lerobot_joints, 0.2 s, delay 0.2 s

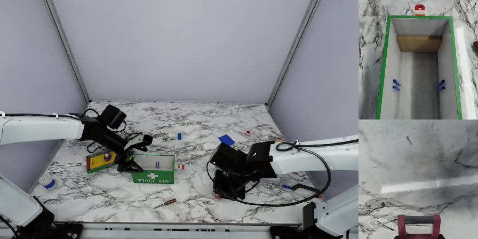R joints 63 83 45 -36 -2 78, 127 -145 48, 11 26 -96, -23 -93 -28, 27. L joints -33 88 52 -28 36 49, 229 134 104, -1 -69 -73, -100 0 1, 93. Camera -175 -1 643, 76 0 -65, 1 -100 1
{"right_j1.pos": 63.2, "right_j2.pos": 83.1, "right_j3.pos": 45.0, "right_j4.pos": -36.0, "right_j5.pos": -1.8, "right_j6.pos": 77.7, "right_grip.pos": 29, "left_j1.pos": -32.5, "left_j2.pos": 87.7, "left_j3.pos": 51.7, "left_j4.pos": -27.5, "left_j5.pos": 36.2, "left_j6.pos": 48.6, "left_grip.pos": 98}

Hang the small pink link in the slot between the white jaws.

{"right_j1.pos": 60.6, "right_j2.pos": 78.1, "right_j3.pos": 37.1, "right_j4.pos": -16.9, "right_j5.pos": -2.3, "right_j6.pos": 55.8, "right_grip.pos": 0, "left_j1.pos": -32.7, "left_j2.pos": 86.9, "left_j3.pos": 51.6, "left_j4.pos": -27.1, "left_j5.pos": 37.0, "left_j6.pos": 48.9, "left_grip.pos": 98}
